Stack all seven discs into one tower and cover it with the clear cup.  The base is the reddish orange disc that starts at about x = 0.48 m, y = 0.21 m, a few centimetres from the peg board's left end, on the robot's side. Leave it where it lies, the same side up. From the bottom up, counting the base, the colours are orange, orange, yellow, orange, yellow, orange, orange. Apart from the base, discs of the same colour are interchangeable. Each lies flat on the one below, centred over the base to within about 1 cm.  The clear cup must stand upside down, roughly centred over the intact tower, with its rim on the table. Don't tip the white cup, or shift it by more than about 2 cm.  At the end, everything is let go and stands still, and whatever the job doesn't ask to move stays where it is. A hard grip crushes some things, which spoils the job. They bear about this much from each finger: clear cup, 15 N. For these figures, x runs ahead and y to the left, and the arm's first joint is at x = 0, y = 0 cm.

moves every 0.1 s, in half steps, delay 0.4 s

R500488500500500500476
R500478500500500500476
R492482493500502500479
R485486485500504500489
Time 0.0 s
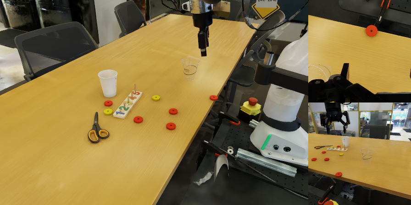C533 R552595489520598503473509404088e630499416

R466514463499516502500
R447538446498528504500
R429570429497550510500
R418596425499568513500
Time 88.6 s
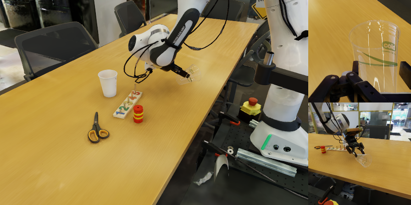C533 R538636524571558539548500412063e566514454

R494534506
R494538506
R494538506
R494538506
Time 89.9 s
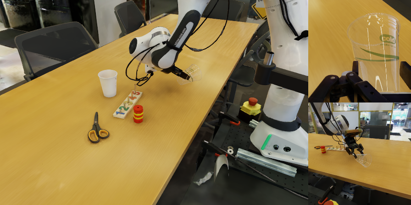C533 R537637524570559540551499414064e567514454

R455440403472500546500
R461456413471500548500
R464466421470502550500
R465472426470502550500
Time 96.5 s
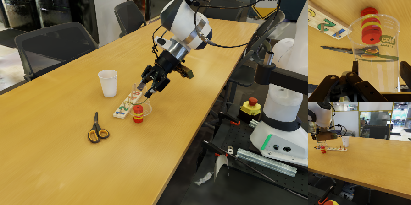C533 R485619445439571465547496412064e602496431

R476530503
R477522504
R478516502
R480512503
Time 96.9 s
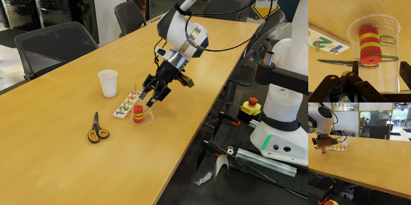C533 R486629445440571464547495412064e594497432

R481508501
R481508501
R481506501
R483506502
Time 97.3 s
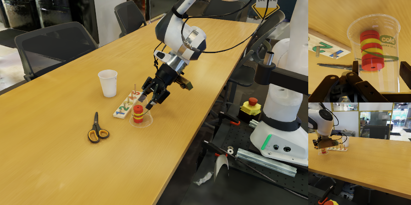C533 R486631445440572464547495412064e591498433

R485508503
R489508503
R495506502
R500504500
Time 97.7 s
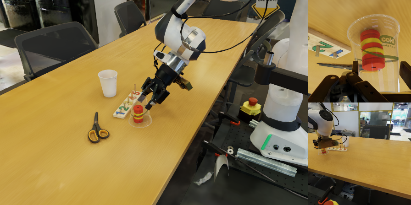C533 R485631445440571464547495412064e590498433

R504504500
R504502500
R504502500
R504500500
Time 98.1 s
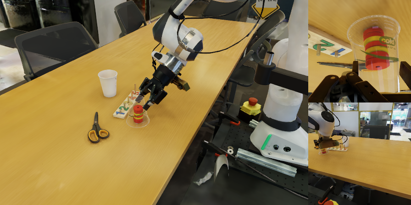C533 R483632445439570463548495412064e588499433

R503496499
R501494498
R501494498
R501494498
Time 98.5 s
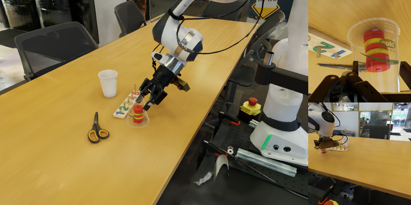C533 R483633445440570463548494412064e587499433

R502494496
R501494498
R501494498
R501494498
R501496498
R504498497
R504500497
R505502498
R504502500
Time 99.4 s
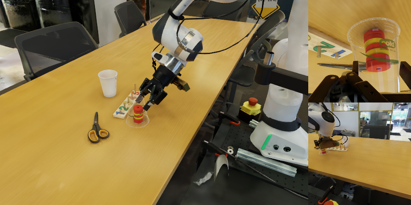C533 R483633445439570463548495412064e587499433

hold
hold
hold
hold
R500500500502500501520
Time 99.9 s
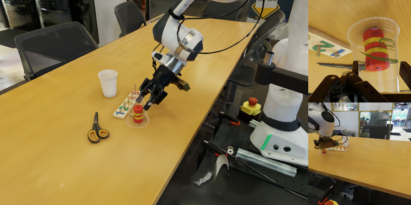C533 R483632445439570462548495412064e588499433

R500500500500500500520
R500500500500500500517
R500500500501500498507
hold
hold
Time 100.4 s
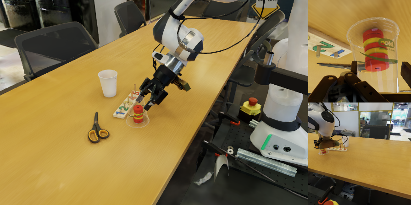C533 R483632445439570462548495412072e588499433

hold
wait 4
R505488503
R511476506
R524444515
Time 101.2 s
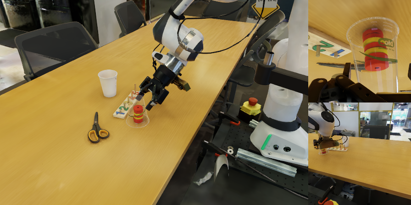C533 R483632445439570463548495412084e588499433

R537416520
R551386528
R562366532
R563370527497502505500
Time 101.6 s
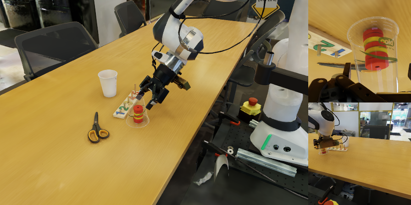C533 R484631446440571463548495413084e591498433

R563382518494502506500
R549424502494500503500
R534462491493498501500
R521490486494496499500
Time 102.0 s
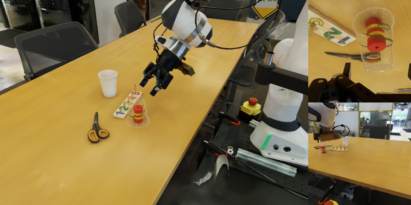C533 R489617451441573465548496412084e605496431

R512506486492496498500
R508510490492496498500
R505508491494496499500
R502504496
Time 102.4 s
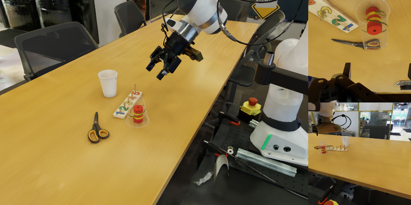C533 R494603454438571466546498411084e621496428

hold
R499504502
R498502504
R496502503
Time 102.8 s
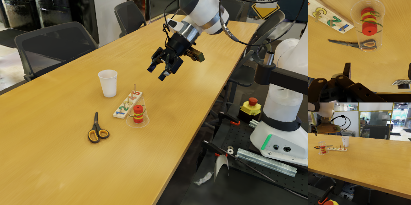C533 R496604452439571464547496412084e622496427

R496500503
R496498503
R494498503
R496498503
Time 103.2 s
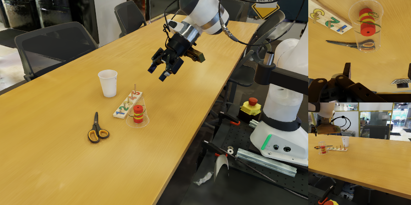C533 R496605452439570463547495412084e622496428

R496498503
hold
hold
hold
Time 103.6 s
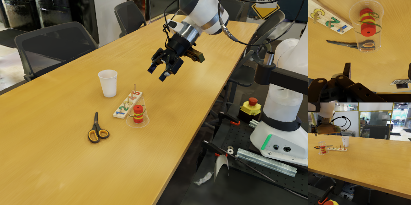C533 R496605452439570463548495412084e622496428

hold
hold
hold
hold
